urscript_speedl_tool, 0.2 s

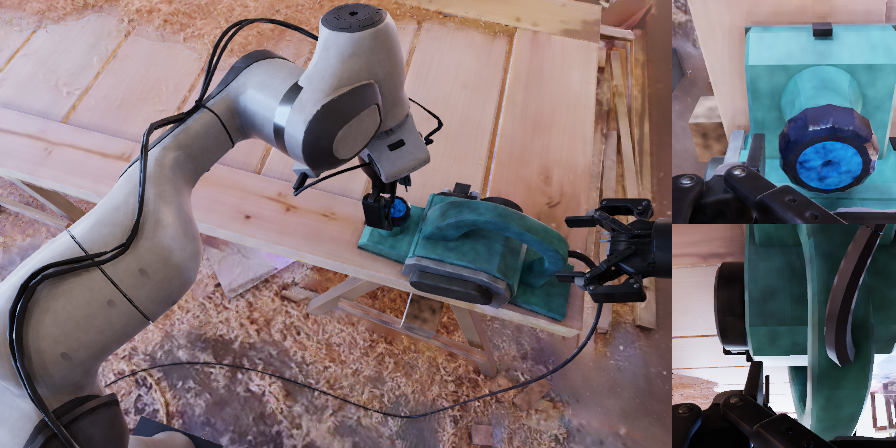R 321 598 264, -71 65 28, -38 -2 -93, 88. L 98 655 365, 23 97 -12, 40 2 92, 88. Camera 1557, 0 89 45, 100 0 0

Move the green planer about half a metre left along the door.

speedl(in_tool([0.001, 0.004, 0.026, 0.00, 0.00, 0.00]), a=5) # right
rq_move(0) # right
speedl(in_tool([0.002, -0.003, 0.026, 0.00, 0.00, 0.00]), a=5) # left
rq_move(0) # left
